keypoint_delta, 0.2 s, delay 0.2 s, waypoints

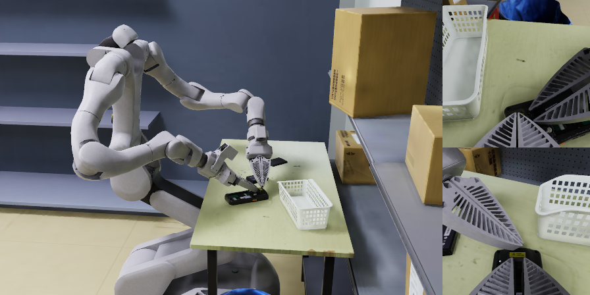R 120 773 1680, 77 57 30, 36 0 -93, 9. L 153 766 1703, 5 67 -75, -100 0 -6, 0. Camera 813, 0 34 94, 100 0 0

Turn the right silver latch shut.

R499504499497500505501500497 L500505502501502503501502503
